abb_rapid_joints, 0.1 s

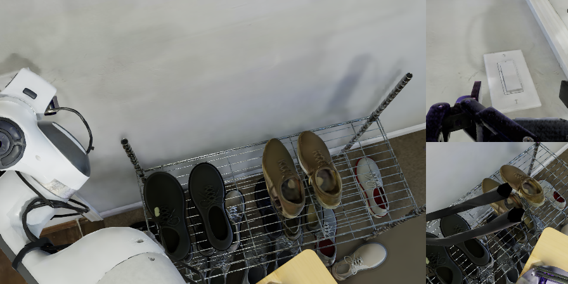R joints -5 -5 13 -121 -11 153 36, 666 87 445, 62 -3 -79, 26 95 17, 88. Camera 132 -27 1256, 30 -19 -93, -54 -84 0
MoveAbsJ [-5.1,-5.1,13.2,-120.5,-11.0,153.1,36.2], vmax, fine, tool0;
g_MoveTo 87.6;

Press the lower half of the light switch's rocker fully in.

MoveAbsJ [-4.6,-7.5,13.1,-123.2,-8.2,151.7,34.7], vmax, fine, tool0;
g_MoveTo 87.4;
